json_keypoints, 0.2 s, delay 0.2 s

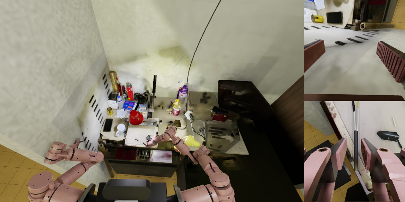R 417 -48 56, 23 42 -88, 86 -51 -1, 24. L 328 444 177, 55 1 -83, -83 -1 -55, 81. Camera -75 -69 1186, 66 -2 -75, 0 -100 2
{"right": {"points": [388.4, -98.4, 161.1, 397.5, -37.0, 56.1, 435.7, -59.5, 55.6]}, "left": {"points": [261.9, 443.5, 276.8, 286.0, 443.9, 148.9, 370.2, 444.8, 204.6]}}

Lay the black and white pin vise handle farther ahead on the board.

{"right": {"points": [397.2, -93.9, 143.1, 407.4, -32.5, 38.2, 444.7, -54.5, 37.9]}, "left": {"points": [261.9, 443.4, 276.7, 285.9, 443.8, 148.7, 370.2, 444.7, 204.4]}}
